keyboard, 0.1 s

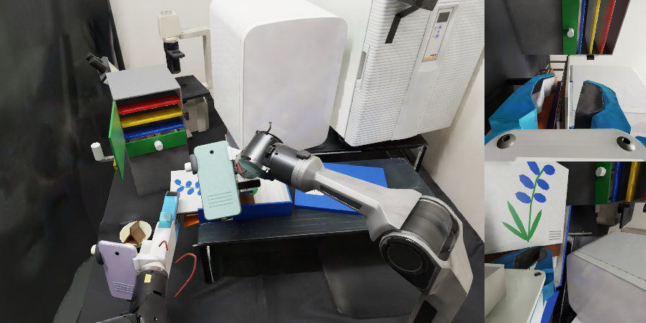R -7 556 655, -19 70 68, -19 -71 68, 0. L -162 568 579, -7 4 100, 0 -100 4, 36. Camera 744, 0 61 79, 100 1 0

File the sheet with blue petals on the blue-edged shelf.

L> x5
